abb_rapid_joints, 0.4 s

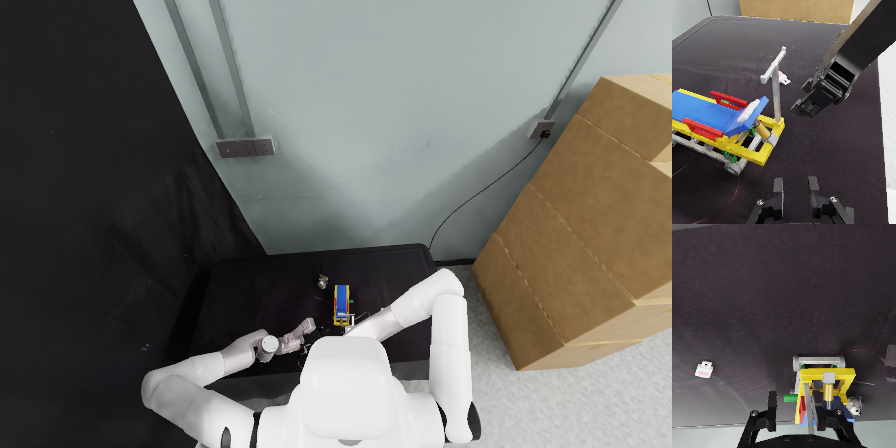R joints 104 16 -127 -121 -24 31 63, 347 -52 109, 48 -4 -88, 9 100 1, 33. L joints -66 63 113 -109 -52 -9 -10, 336 50 79, 29 -84 -46, -94 -33 0, 24. Camera -58 14 1181, 67 -3 -74, -7 -100 -3
T_ROB_R: MoveAbsJ [104.3,16.1,-127.4,-121.3,-24.1,30.6,63.2], vmax, fine, tool0;
T_ROB_R: g_MoveTo 33.2;
T_ROB_L: MoveAbsJ [-66.5,62.9,113.0,-108.5,-52.2,-9.1,-9.8], vmax, fine, tool0;
T_ROB_L: g_MoveTo 23.9;

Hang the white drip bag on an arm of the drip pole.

T_ROB_R: MoveAbsJ [106.3,23.0,-127.7,-125.1,-17.1,29.9,61.0], vmax, fine, tool0;
T_ROB_R: g_MoveTo 33.3;
T_ROB_L: MoveAbsJ [-62.7,60.4,112.4,-105.9,-51.5,-18.7,-8.4], vmax, fine, tool0;
T_ROB_L: g_MoveTo 23.6;
